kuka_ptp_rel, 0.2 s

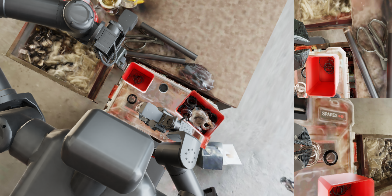R joints 5 -31 45 -141 40 57 72, 212 4 48, 0 57 -82, 100 0 0, 8. L joints 69 122 61 -127 169 24 71, 313 171 161, 0 0 -100, -4 -100 0, 15. Camera 148 -50 1061, 12 7 -99, 50 -87 0

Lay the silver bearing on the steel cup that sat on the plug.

R: PTP_REL {A1 0.47, A2 0.14, A3 0.80, A4 -0.18, A5 0.63, A6 0.22, A7 -0.54}
R: GRIP(0.0)
L: GRIP(16.4)
